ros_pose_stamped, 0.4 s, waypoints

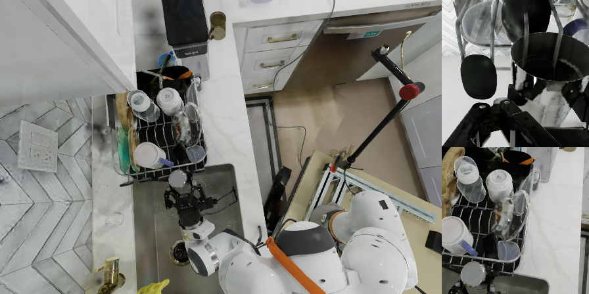R 599 126 363, 55 -67 50, 78 62 -2, 63. Camera 459 101 1070, 10 -19 -98, -89 -47 0
pose: {position: {x: 0.5993, y: 0.1260, z: 0.3626}, orientation: {x: 0.208, y: 0.456, z: -0.380, w: 0.777}}
gripper: {position: 0.0626}

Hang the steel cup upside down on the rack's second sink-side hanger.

pose: {position: {x: 0.5953, y: 0.1225, z: 0.3582}, orientation: {x: 0.226, y: 0.447, z: -0.394, w: 0.771}}
gripper: {position: 0.0230}
